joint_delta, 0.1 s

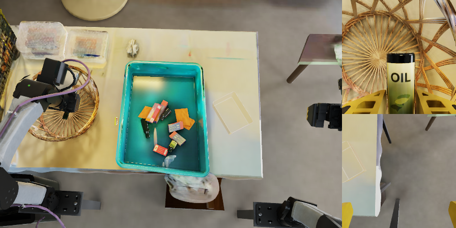R joints -12 77 97 -84 -7 -12, 274 -438 312, 44 3 -90, 3 -100 -2, 93. L joints -12 89 73 -60 -2 -3, 320 342 153, 24 -1 -97, -13 -99 -2, 24. Camera -7 -13 1116, 30 2 -95, 6 -100 0

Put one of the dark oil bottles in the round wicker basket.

L543519418620533593497
